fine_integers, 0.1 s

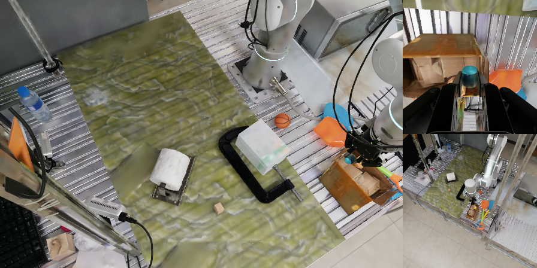R 489 -38 170, 0 10 -99, -100 -6 0, 23. Camera 536 -654 1003, -37 26 -89, 49 87 5
48943,-3788,17009,-22318,21062,1119,2346

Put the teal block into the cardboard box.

49179,-3418,16670,-22554,20870,1125,16
